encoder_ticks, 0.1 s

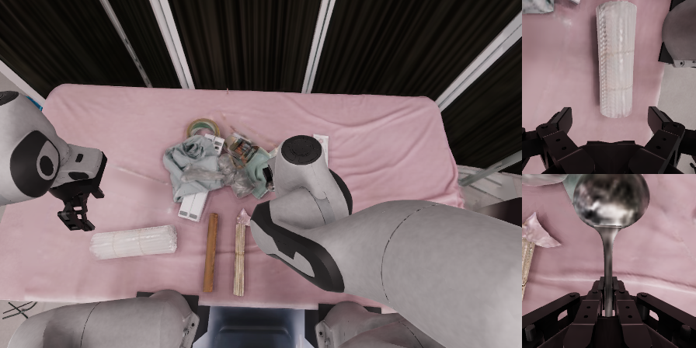R joints 18 -12 15 -163 6 146 -43, 285 -72 99, -9 -5 -99, 43 -90 1, 7. L joints 10 -26 21 -159 16 117 53, 240 412 175, -29 -5 -96, -94 -16 29, 85. Camera 89 4 855, 38 1 -93, 6 -100 1
2256,1914,2215,192,2119,3707,1560,7,2159,1753,2292,239,2233,3381,2656,85

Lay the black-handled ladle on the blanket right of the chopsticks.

2291,1862,2246,117,2207,3740,1690,0,2159,1753,2292,239,2233,3381,2656,85
